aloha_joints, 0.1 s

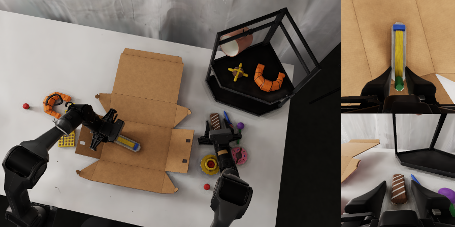R joints -5 127 -46 -32 -60 9, 475 -268 16, 88 32 -34, 34 -94 0, 63. L joints -18 116 -73 -30 52 105, 340 109 20, -8 -35 -93, -97 22 0, 34. Camera 122 -165 1272, 27 6 -96, 21 -98 0
[-0.319, 2.029, -1.276, -0.519, 0.909, 1.836, 0.34, -0.095, 2.214, -0.802, -0.555, -1.044, 0.159, 0.63]

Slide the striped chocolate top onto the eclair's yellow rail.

[-0.319, 2.029, -1.276, -0.519, 0.909, 1.836, 0.00, -0.094, 2.214, -0.802, -0.554, -1.042, 0.159, 0.59]
